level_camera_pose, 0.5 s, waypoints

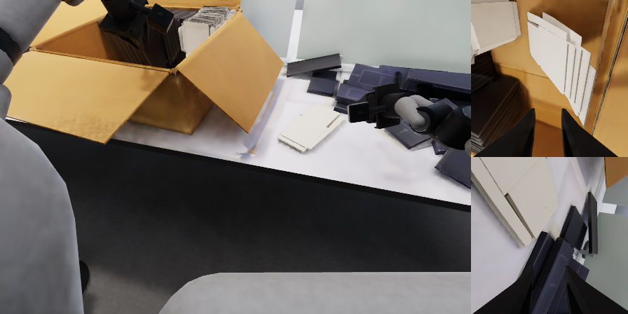R 344 373 551, -25 56 79, -17 -83 53, 28. L -235 217 602, 4 91 42, -31 41 -86, 24. Base. Camera 471, -1 72 70, 100 1 0
R586593388475556579483417553028 L441554400504591542469541414024 B500500500

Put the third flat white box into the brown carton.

R586593388475556579483417553029 L440547397502591542469540414037
